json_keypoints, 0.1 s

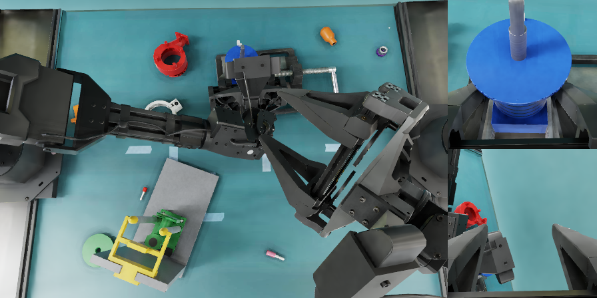R -43 -49 375, 65 71 -26, 58 -24 78, 53. L 168 -27 80, 88 8 -48, 10 -100 0, 48. Camera -142 2 673, 23 2 -97, -1 -100 -2
{"right": {"points": [-121.7, -134.7, 406.5, -64.5, -40.4, 346.6, -22.2, -58.3, 403.9]}, "left": {"points": [62.5, -37.3, 136.7, 170.8, -61.1, 79.7, 164.3, 6.5, 79.5]}}

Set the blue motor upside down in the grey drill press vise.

{"right": {"points": [-121.7, -134.7, 406.5, -64.7, -40.3, 346.4, -22.0, -58.4, 404.2]}, "left": {"points": [62.3, -36.9, 130.0, 170.1, -54.9, 73.2, 164.9, 0.4, 73.0]}}
